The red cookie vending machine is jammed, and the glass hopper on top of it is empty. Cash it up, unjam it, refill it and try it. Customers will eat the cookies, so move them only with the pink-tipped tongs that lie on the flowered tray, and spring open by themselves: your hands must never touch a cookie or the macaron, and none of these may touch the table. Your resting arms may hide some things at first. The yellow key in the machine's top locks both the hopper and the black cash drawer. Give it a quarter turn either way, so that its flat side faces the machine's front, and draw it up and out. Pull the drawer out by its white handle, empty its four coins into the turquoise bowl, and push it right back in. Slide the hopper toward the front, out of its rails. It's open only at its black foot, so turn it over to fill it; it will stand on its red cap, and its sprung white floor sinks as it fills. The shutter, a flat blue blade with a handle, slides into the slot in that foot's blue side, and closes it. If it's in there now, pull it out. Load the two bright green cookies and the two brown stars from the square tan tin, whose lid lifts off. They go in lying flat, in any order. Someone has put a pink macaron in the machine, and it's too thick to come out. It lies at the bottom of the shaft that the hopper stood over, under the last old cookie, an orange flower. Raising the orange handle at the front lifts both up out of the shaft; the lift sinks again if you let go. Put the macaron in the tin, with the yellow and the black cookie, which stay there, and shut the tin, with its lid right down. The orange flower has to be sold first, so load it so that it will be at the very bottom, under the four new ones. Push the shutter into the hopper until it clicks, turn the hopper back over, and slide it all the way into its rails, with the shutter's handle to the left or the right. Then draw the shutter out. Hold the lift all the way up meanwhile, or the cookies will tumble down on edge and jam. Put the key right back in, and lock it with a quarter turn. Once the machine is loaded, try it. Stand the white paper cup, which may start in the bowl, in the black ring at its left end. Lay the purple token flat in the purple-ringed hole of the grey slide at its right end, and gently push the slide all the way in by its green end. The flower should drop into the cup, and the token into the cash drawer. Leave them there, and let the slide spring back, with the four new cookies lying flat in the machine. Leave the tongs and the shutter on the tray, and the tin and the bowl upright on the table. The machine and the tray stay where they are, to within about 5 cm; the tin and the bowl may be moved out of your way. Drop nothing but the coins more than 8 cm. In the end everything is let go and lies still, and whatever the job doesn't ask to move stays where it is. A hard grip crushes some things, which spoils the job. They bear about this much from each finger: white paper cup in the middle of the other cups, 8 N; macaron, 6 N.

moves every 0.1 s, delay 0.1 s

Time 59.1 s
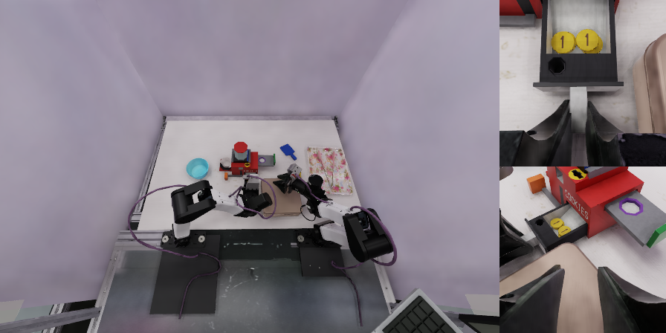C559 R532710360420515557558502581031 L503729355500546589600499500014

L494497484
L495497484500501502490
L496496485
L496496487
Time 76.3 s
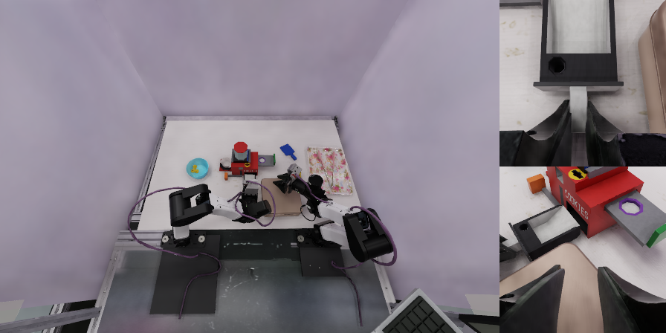C559 R532710360420515557558502581031 L502729349500546589600502499014

L503497501
L503497500
L503498500
L502498500
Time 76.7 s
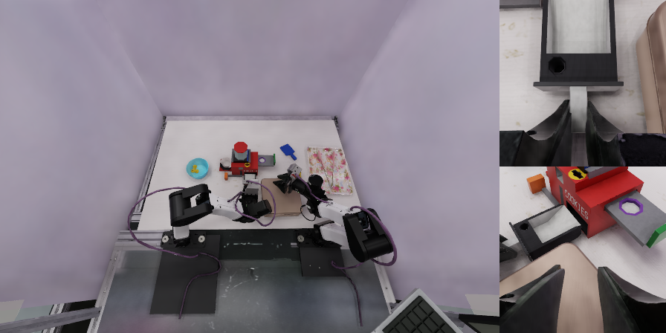C559 R532710360420515557558502581031 L502728350501546589600501499014

hold
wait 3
L501500502
L502500504
L503500506
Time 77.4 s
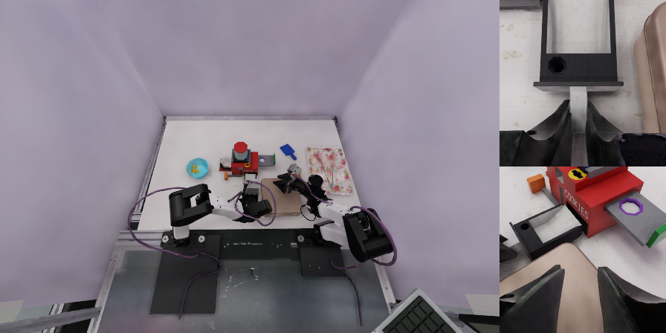C559 R532710360420515557558502581031 L503728350501546589600501498014

L504500508
L503501509
L501503509
L500505509
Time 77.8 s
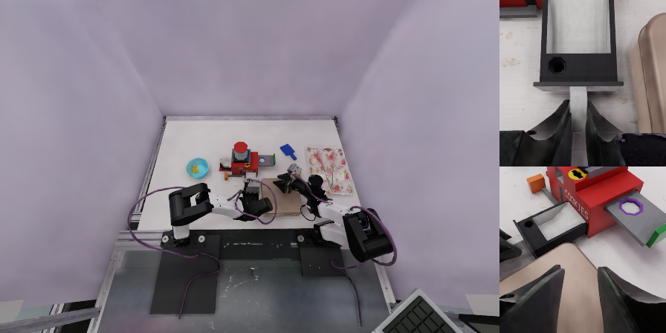C559 R532710360420515557558502581031 L503727351501545589600501498014

L499506510
L500505510
L500505510
L500505510499499497490
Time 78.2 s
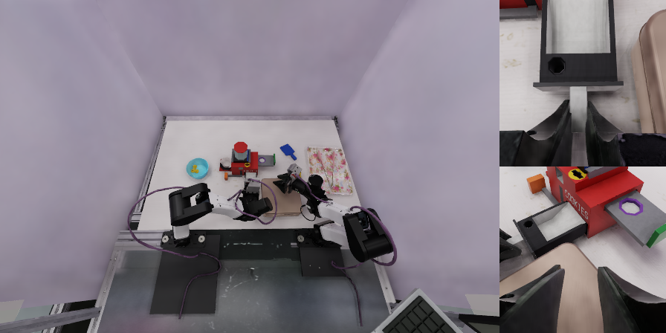C559 R532710360420515557558502581031 L503727351501545589600503497014

L500505510499499497490
L500505510499499497490
L500505510499499497490
L500505510499498497490
L500505510499498496490
L501505510499498496490
L501505510499498496490
L500505510499498496490
L501505510499498496490
L501505510499498496490
L500505507499498496490
L499506504499498496490
L499506502499498496490
L499507499499498496490
L498507498499498497490
L499507496499498497490
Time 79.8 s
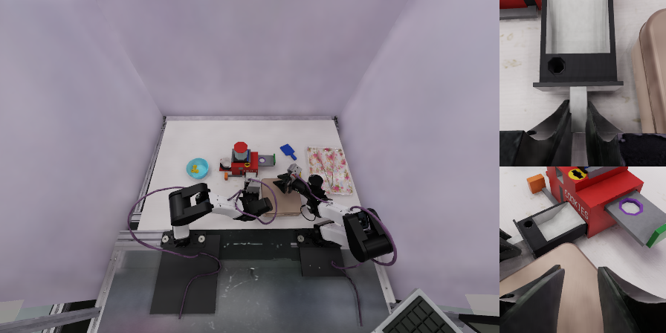C559 R532710360420515557558502581031 L503727351501545589600503497014

L498508494
L498508495
L497508496
L496508496
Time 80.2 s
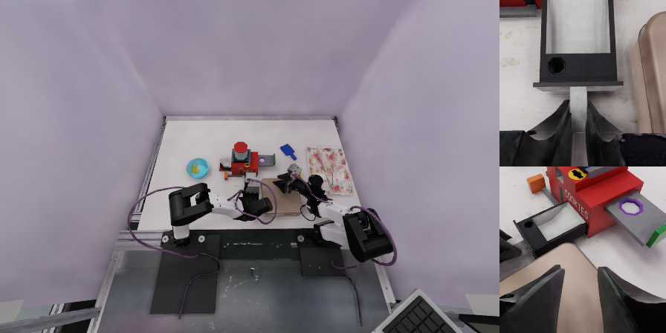C559 R532710360420515557558502581031 L503727351501545589600500498014

L496508496
L496508496
L496508496
L496508496
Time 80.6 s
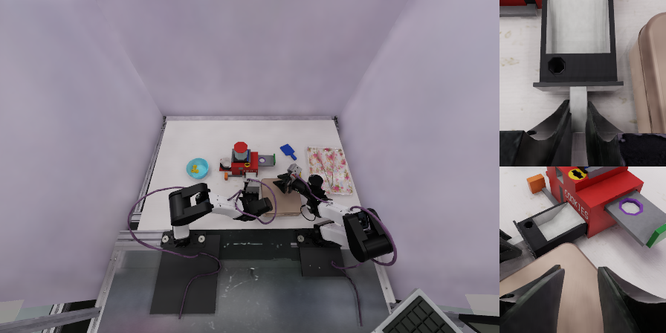C559 R532710360420515557558502581031 L504727351501546589600499499014

L496507496
L495506497
L495504498
L495503499
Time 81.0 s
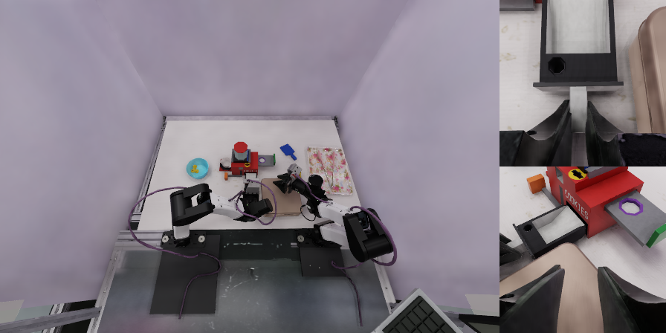C559 R532710360420515557558502581031 L504728350501546589600499499014

L496502499
L497501500
hold
hold
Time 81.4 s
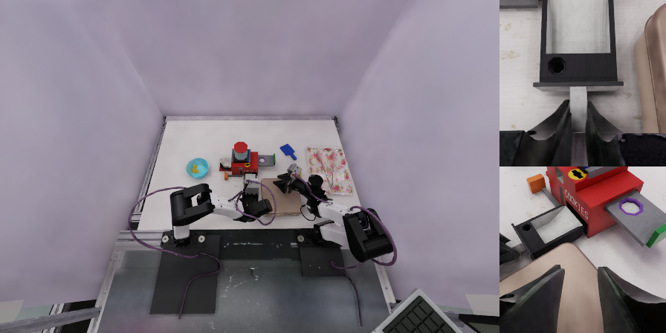C559 R532710360420515557558502581031 L503729350501546589600500499014

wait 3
L501499502
L503499504
L503499506
L504498508
L505497509
L506497511
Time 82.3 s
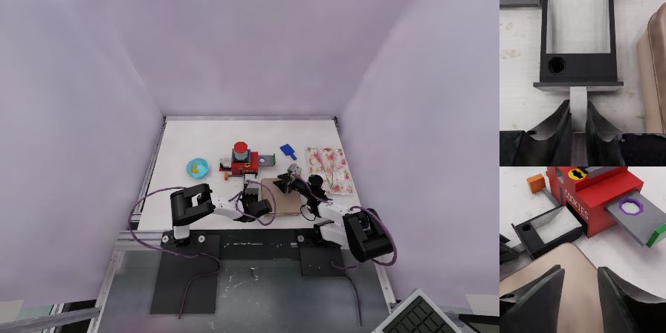C559 R532710360420515557558502581031 L502729350500546589600501499014

L505497512
L506498512
L507498510
L507498509
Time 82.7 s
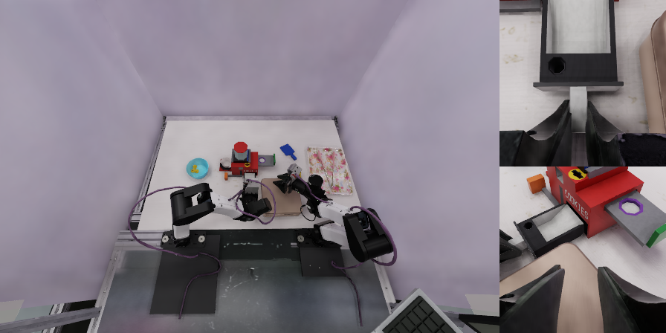C559 R532710360420515557558502581031 L502729351500546589600502499014

L507498509
L507498509
L507498509
L507498509
L507498509
L507498509
L507498509
L507498509
L507498509
L507498509
L507498509
L507498508
L507498507
L508497506
L508497506
L509497505
L510497504
L510497504
L510497504
L510497504
L510497504
L510497504
L509497504500501497490
L509497504500501497490
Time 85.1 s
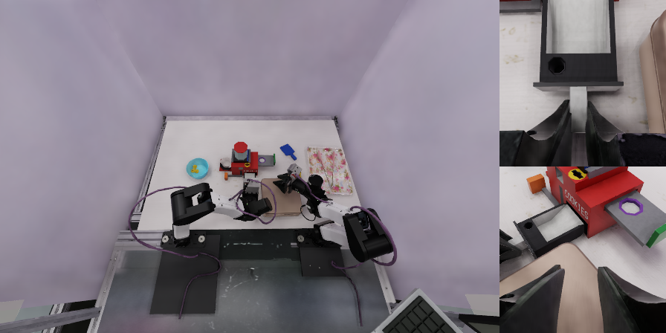C559 R532710360420515557558502581031 L502729351499546589600503499014

L509497504500501496490
L509497504500501496490
L509497504500501497490
L509497504500501497490
L509497504500501496490
L509497504500501496490
L509497504500501496490
L509497504500501497490
L510497504500501497490
L511497504500501497490
L511497504500501497490
L512497504500501496490
L513497503501501496490
L514497503501501496490
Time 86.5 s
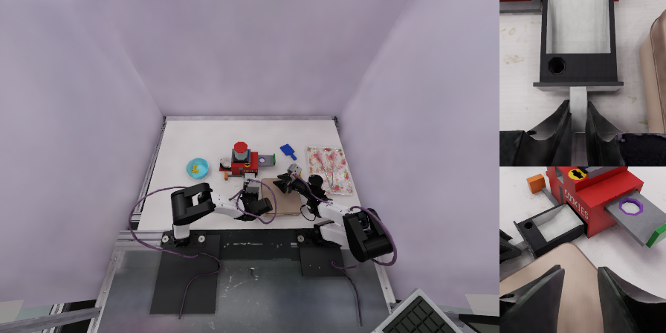C559 R532710360420515557558502581031 L502729351499547589600504499014

L514497504501501496490
L513497503500501496490
L509497502500501496490
L507497501500501497490
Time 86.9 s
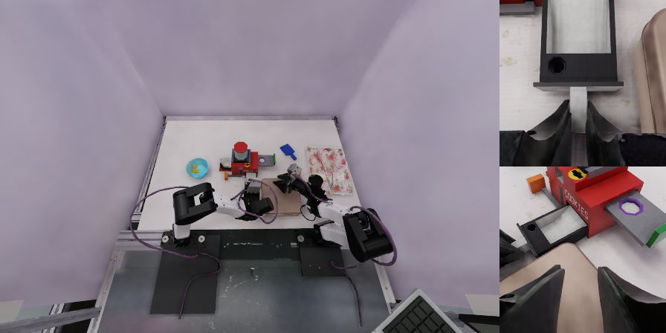C559 R532710360420515557558502581031 L504729352499546589600503499014

L507497501500501497490
L507497501500501497490
L507497501500501497490
L507497501500501497490
L507497501500501497490
L507497501500501497490
L507497501500501497490
L507497501500501497490
L506497501500501497490
L507497501500501497490
L507497501500501497490
L506497503500501497490
L505497506500501496490
L504497508500501497490
L503498510500502496490
L504498514499501495490
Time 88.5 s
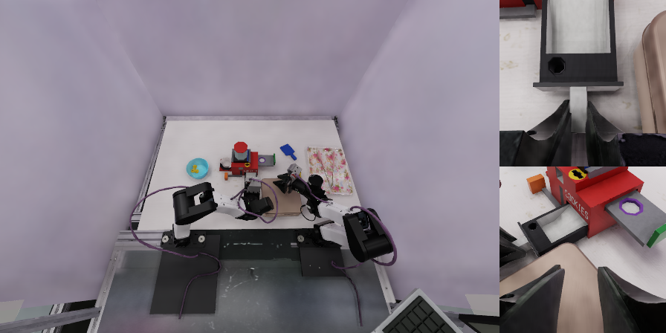C559 R532710360420515557558502581031 L503729354499545589600505499014

L504499516499502495490
L503499522499501496490
L502499527500501496490
L501499530
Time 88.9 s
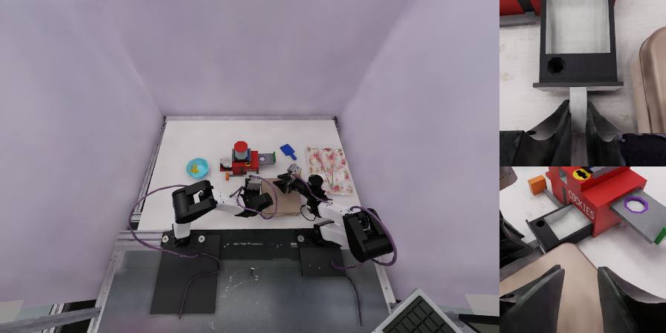C559 R532710360420515557558502581031 L504729357501547588600502497014

L500499531
L500500530
L498499534
L497499531
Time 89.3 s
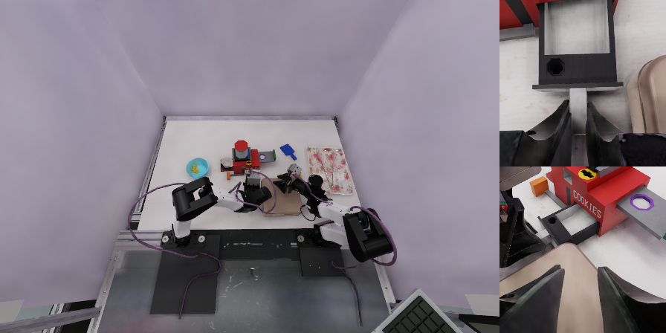C559 R532710360420515557558502581031 L506729362504548588600500495015

L495498533502498500490
L493497534502496500490
L492497534502496500490
L491497532503495500490
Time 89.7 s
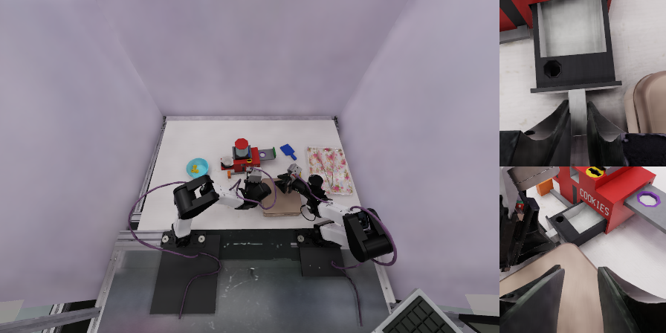C559 R532710360420515557558502581031 L507730366506549587600501493015

L490497531503495500490
L489497530504495500490
L489497531504494500490
L488497532504494500490
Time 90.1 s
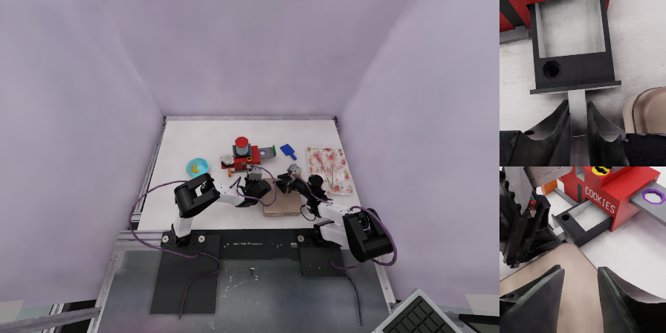C559 R532710360420515557558502581031 L507730368506549587600500492016

L488497533504494500490
L487497531504494500490
L487497528504494500490
L486497525503494500514
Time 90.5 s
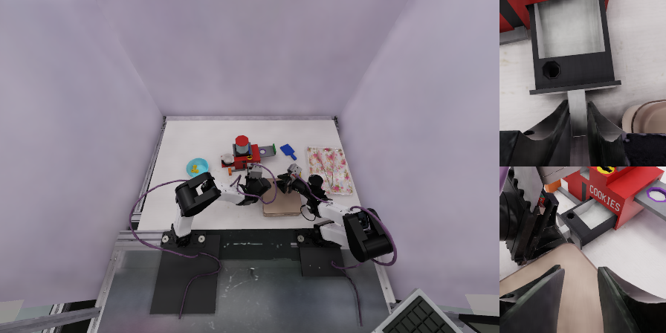C559 R532710360420515557558502581031 L508730370507549587600500492016

L486497523503493500505
L486497523503493500505
L485499516503493501500
L486498515503493500500
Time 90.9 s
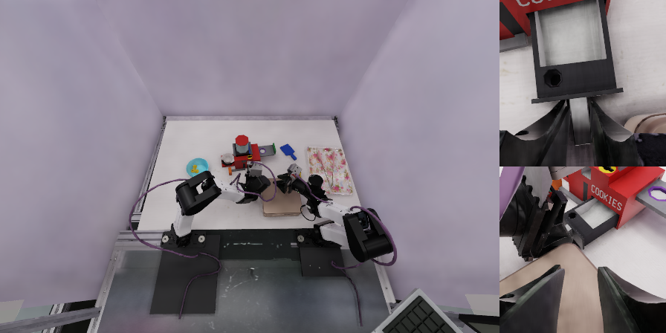C559 R532710360420515557558502581031 L508730372507549587600500492021

L486497515503493500500
L486497515503493500500
L486497515503493500519
L486497515503493500519
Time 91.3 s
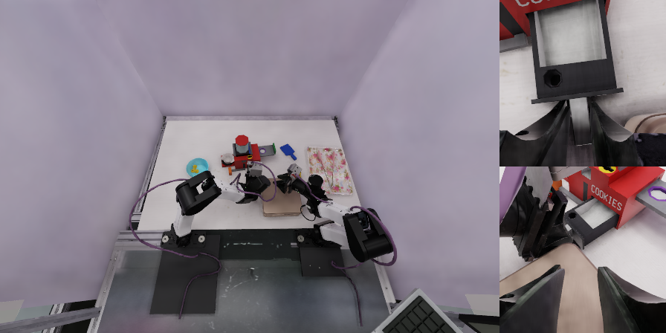C559 R532710360420515557558502581031 L508730372508549587600500491025

L485497515503492500515
L480497516504490502500
L480497516505490502500
L479497516505490502500
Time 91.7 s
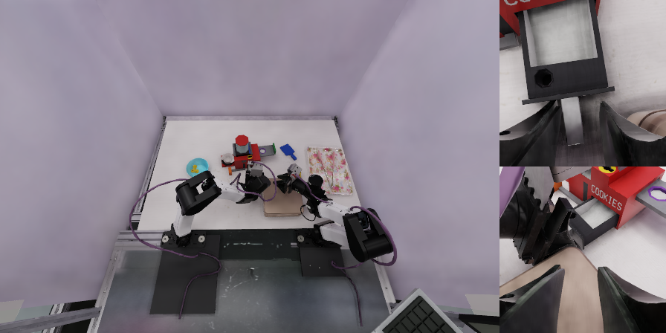C559 R532710360420515557558502581031 L510730372510550586599498489039

L480497516504490502500
L479497516504490502500
L479497516504490502500
L480497516505490502500
L480497516505490502500
L479497516504490502500
L479497516504490502500
L480497516505490502500
L480497516505490502500
L479497516505490502500
L479497516504490502500
L479497516504490502500
L480497516504490502500
L479497516504490502500
L500500500500500500500
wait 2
L498500501
L498500501
R502503506497504499500 L497499501
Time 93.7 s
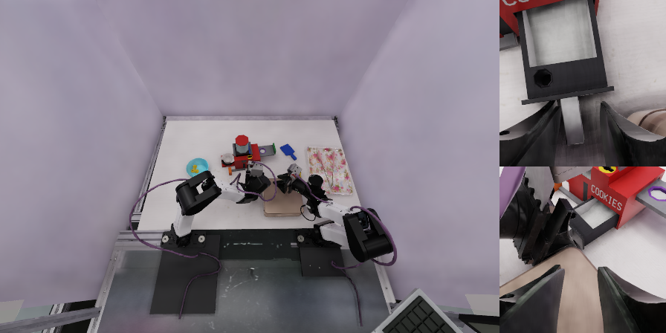C559 R532710360420515557558502581031 L510730372511550586599499489039

R504505512494508497500 L495498501
R506506525490514495500 L493498500
R506504536487519493500 L491498499
R505503543484522492500 L489495498
R506506544482524491500 L487492497
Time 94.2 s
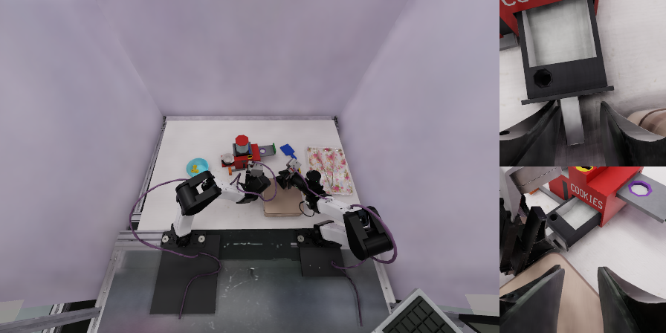C559 R534709369429523567569504572031 L510730372511550586599499488039

R507508543481525490500 L486485495
R508510542481525490500 L485478494
R509510541481525490500 L483471492
R510509540481526490500 L482468491499497501500
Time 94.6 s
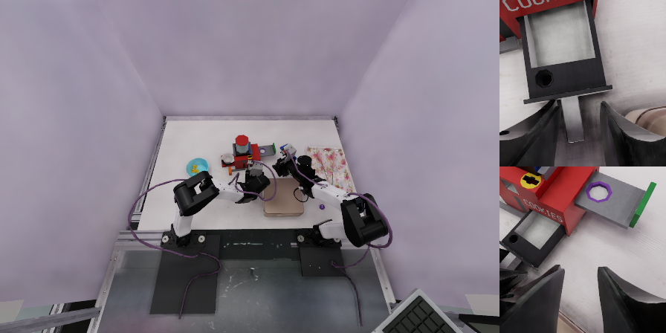C559 R535708383447538576583506555031 L510726372513549586599496487039

R509508538482525490500 L467475490496493503500
R508507535483524491500 L452485490492490504500
R508508523486519492500 L453495488491491505500
R507507519487517493500 L447503486489490506500
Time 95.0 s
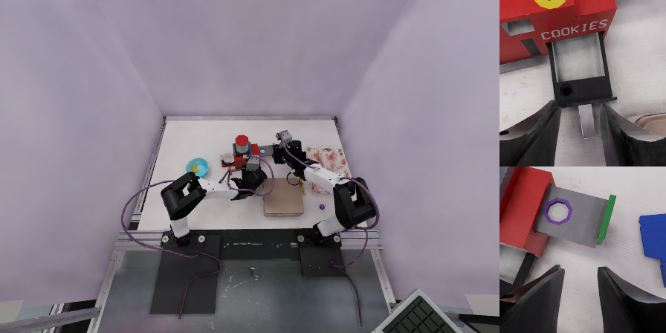C559 R536708396467552579593505535031 L503715375508548588600493494040

R506506517488515494500 L445510482486490506500
R502502519490514495500 L444516479485490507500
R501502518491512496504 L446517479485490506505
R500503513492510496500 L453517478486492505505
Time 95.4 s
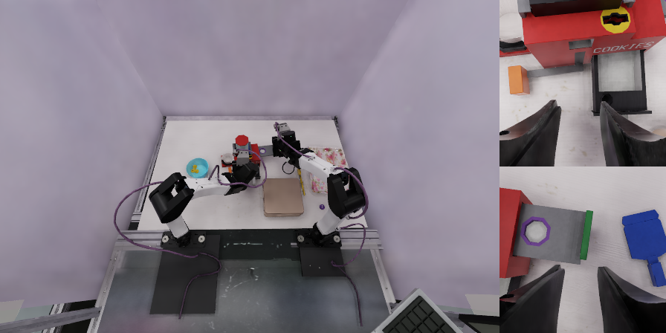C559 R537707403479559578597503523031 L491712377499552586600494505041

R500502510493508496500 L459518476486494505500
R499502506495507497500 L465518476487495505500
R499501503496505498500 L470517476488496504500
R498501502497504499500 L474517476489497504500
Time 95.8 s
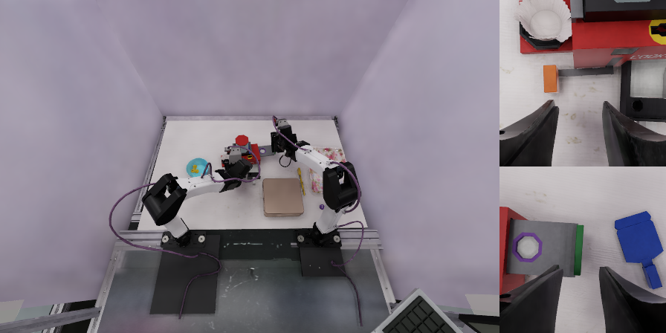C559 R538707406486563576598502517034 L483712378493555583599495511044

R497500503498503499500 L475517477489497504500
R496499504 L476517477489497504500
R496499503 L478516477490497503500
R496499502 L479515477490497503500
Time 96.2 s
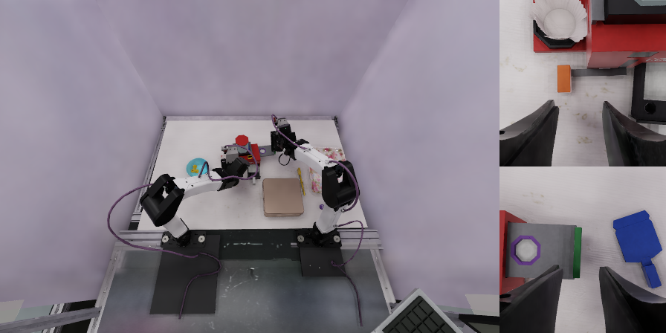C559 R537707407487564576599502516034 L480712378490557581599497514044

R496499501 L480514478491497502500
R496499501 L482515478491498503500
R496499500 L484516477491499503500
R496499501 L487516476491500503500
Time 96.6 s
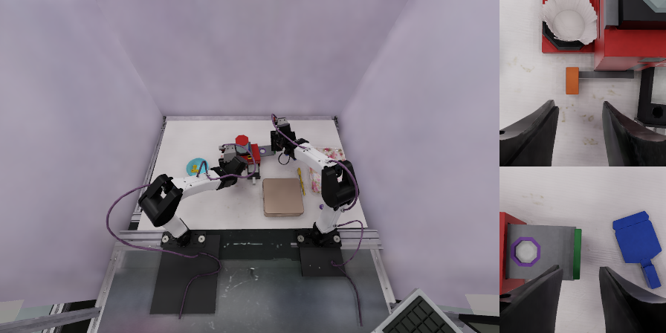C559 R537707408487564576599501515034 L478712379489558581599496516044

R496500500 L488516476491500503500
R498501499 L487516476492500503500
L487516476492500503500
L488514479492499503500
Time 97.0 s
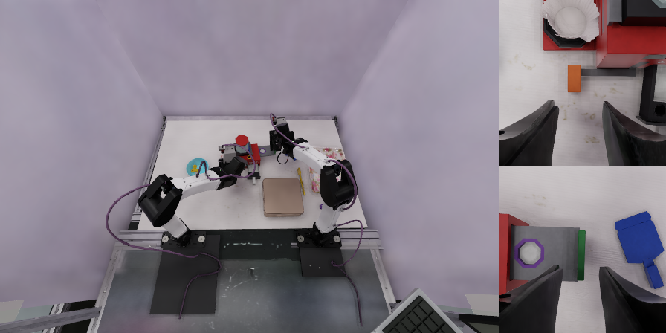C559 R536707408488565575599501515034 L476713376489559580599497516044

L493510485494499502500
L496507491496500502500
L498504494
L499502497
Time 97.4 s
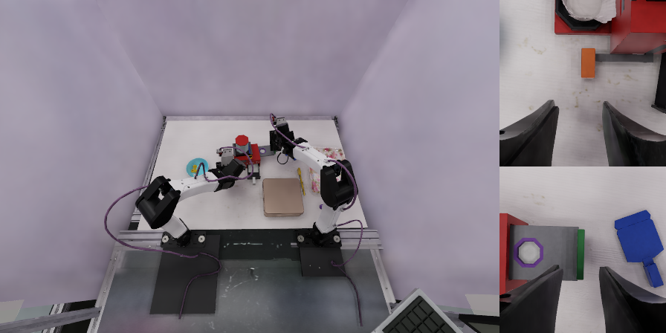C559 R536707407488565575599501514034 L474716373487563576598499518044

hold
hold
L502499500
hold
hold
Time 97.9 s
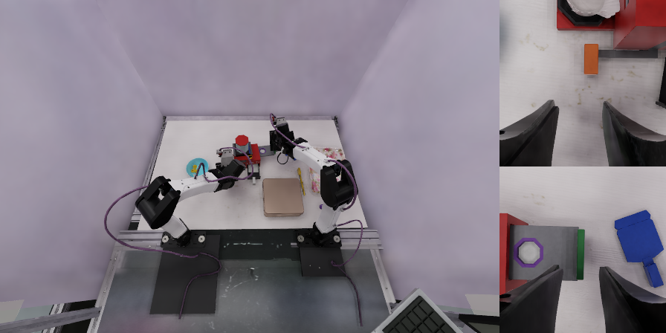C559 R536707407488565575599501514034 L474716373487564576599500517044

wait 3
L503502506
L505506510502501499500
R499503505501500500500 L507514517
R498507508502500501500 L508523522502502499500
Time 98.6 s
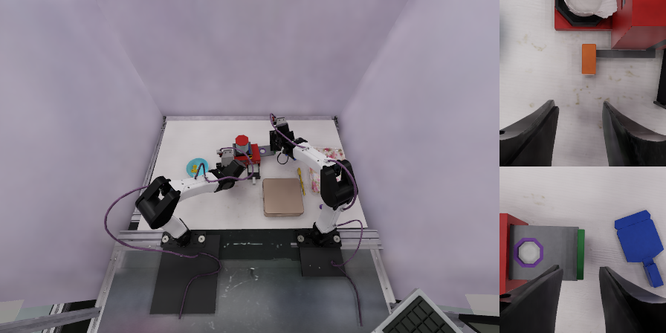C559 R536707407488565575599501514034 L475716374488562577599498516044

R498507508 L506524519
R498511512 L503525518
R498514513 L502519519
R499515514 L502519519
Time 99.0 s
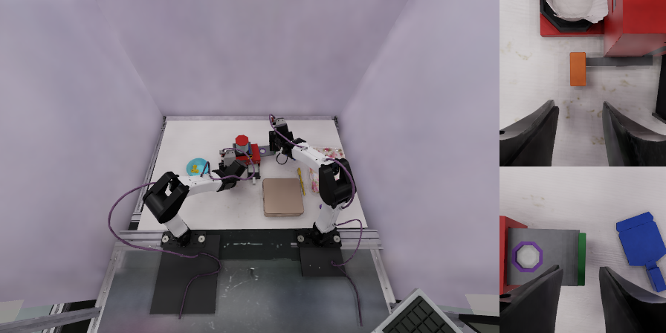C559 R536710409488565575599501514034 L477722378490562578599498515044

R500515512 L499519517499500501500
R501511509 L499516515
R501508508 L498513514
R501509506 L499511515
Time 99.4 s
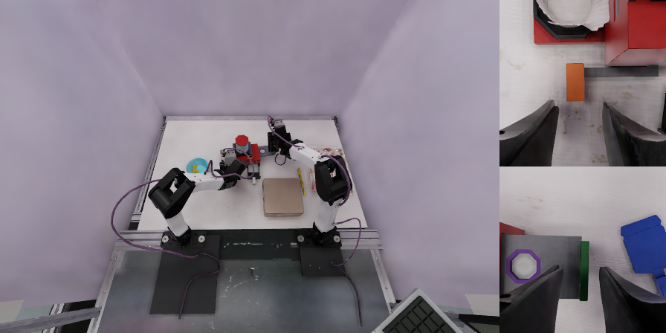C559 R535714411488564576599501514034 L476726380489563577599500515044

R502510504 L500508513
R503514501 L500508512
R504516499499500499500 L499508512
R505516498 L499508511
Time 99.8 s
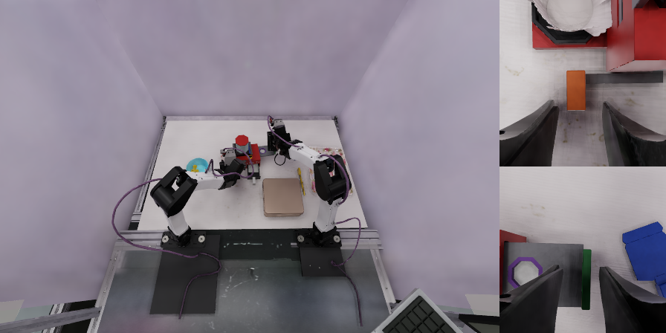C559 R534715413488563577599502514034 L476727382489563577599499514044

R505514498 L498508510
R506512498 L499507508499499501500
R506509498499500500490 L499506507499500501487
R506509499499500500490 L499506507499499501487
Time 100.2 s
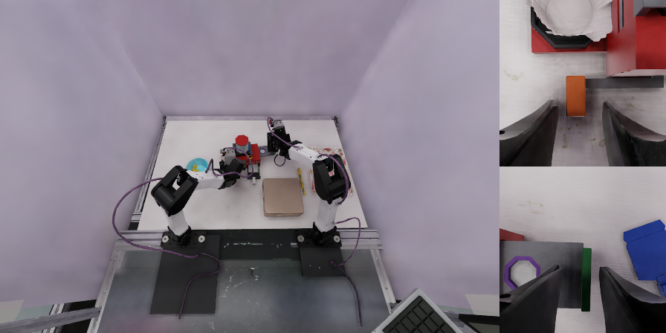C559 R534716412488563576599502514032 L476728383489563577599499515042

R505509499499500500491 L499505507499499501489
R504509498 L500504507
R503508498 L502499506
R502505499 L503496505
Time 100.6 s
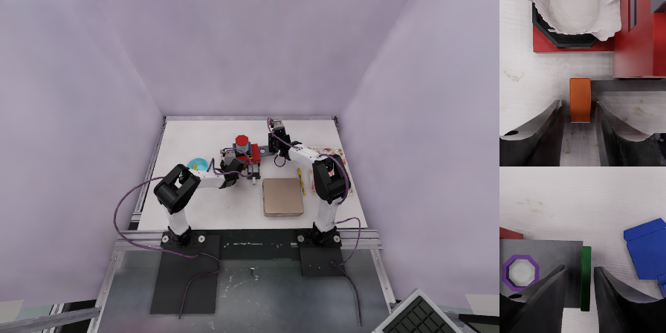C559 R535718412488564576599501514024 L475730384487564576599501516031

R501502501500500500488 L502497502501501499485
R501500501500500500488 L501499501500500499485
R501500501500500500491 L501499500500500499488
hold
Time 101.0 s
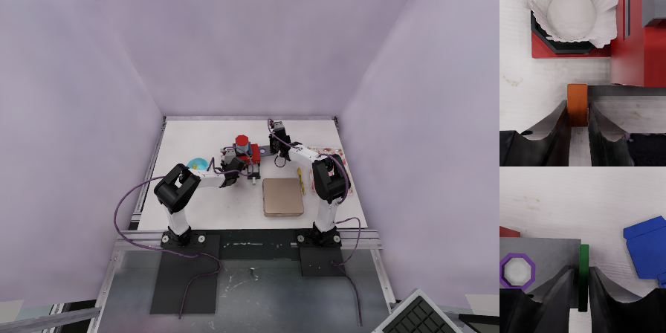C559 R535718412488564576599501514012 L475730384488564576599501515017

L502499500
L502499500
L502499500
R499500500500500500488 L502499500500500499484
R499499500500500500488 L502499500500500499484
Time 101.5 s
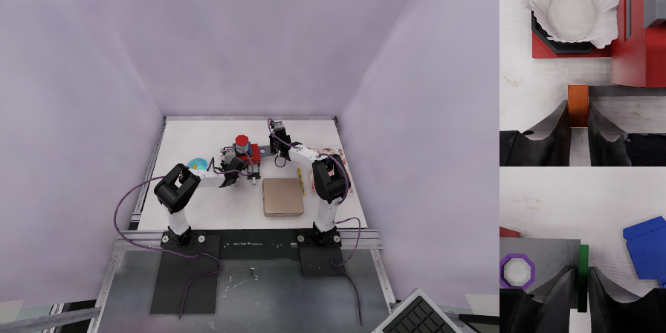C559 R536718412488564576599501514008 L475730384488564576599501515016

R499499500500500500493 L502499500500500499485
R500499500500500500493
R500499500500500500493
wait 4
R500498497500501500493 L501498499501501499490
R500497494500502500493 L501497498501502499490
R500497491500503500493 L500497496501503499490
R502497488500504500493 L498498494501504499490
R502498484500505500493 L497498493501504499490
R501498480500505500493 L496498491501505500490
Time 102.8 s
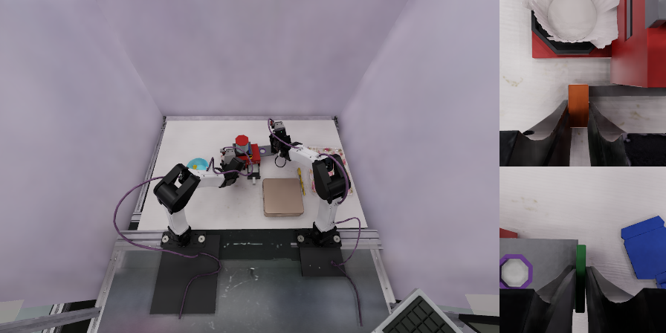C559 R536718412489563577599501514008 L475730384489563577599499515016

R501498477499506500493 L495498490500506501490
R501498475498506500493 L494498488500506501490
R500498474498506500493 L494498487500505501490
R500498473497506500493 L494499485499505501490
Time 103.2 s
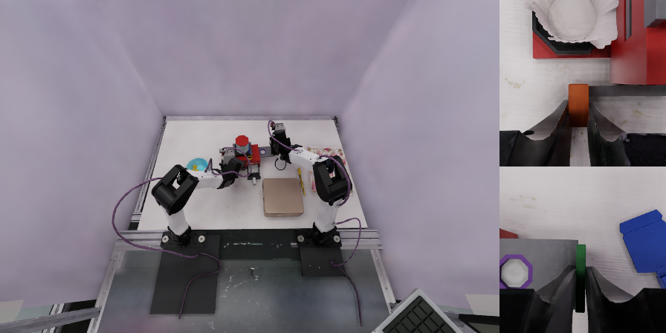C559 R536718409492562578600501510008 L474729384491562578599499512016

R499498473497505500493 L494501484499505501490
R499498472497505500493 L494502482498505501490
R498498471497505500493 L493504481498505501490
R498498470497505500493 L493505480497504501490
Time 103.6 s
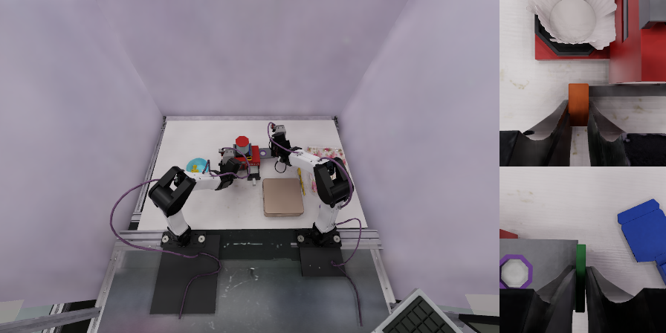C559 R537718406495561579600501506008 L474727383494560579600499508016

R497498470496504500493 L493506479497504501490
R497498469496504500493 L493507478496504501490
R497498469496504500493 L492508477496504501490
R497498468496504500493 L492509476495504501490
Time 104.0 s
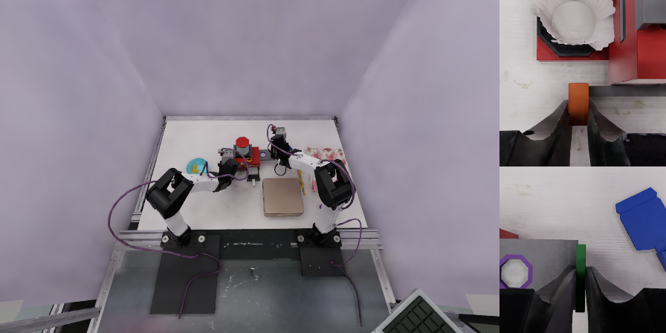C559 R537718403498561579600501502008 L473726382497559581600499504016

R497498471496503500493 L493511477495503501490
R497498472496502500493 L493512477494502501490
R497498472496502500493 L492513477494502501490
R497499473496502500493 L492513477494502501490
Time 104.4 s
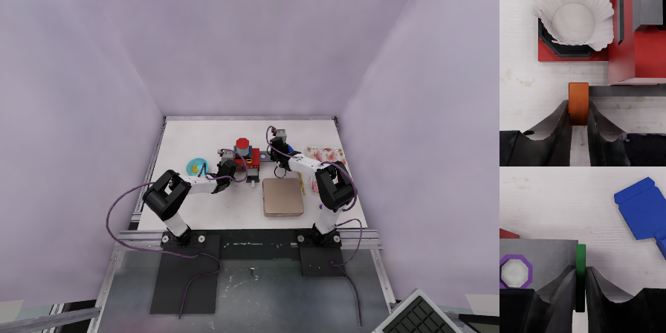C559 R537718401500561579600501500008 L473726381499558581600499502016

R496499472496502500493 L491513476494502501490
R495499472496501500493 L491514476493502501490
R496499474496501500493 L491515476493501501490
R496500476496500500493 L491516477493501501490
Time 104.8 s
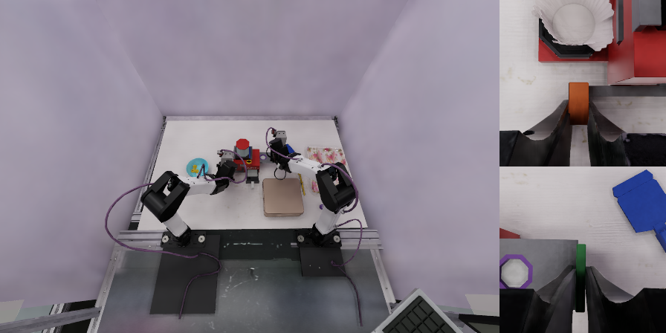C559 R536718398501561579600501497008 L473725380501558582600499500016

R496500478496499500493 L491516478493500501490
R496500479496499500493 L492516478492500501490
R495500480496499500493 L492515479492500501490
R495500480495499500493 L492515479492500501490
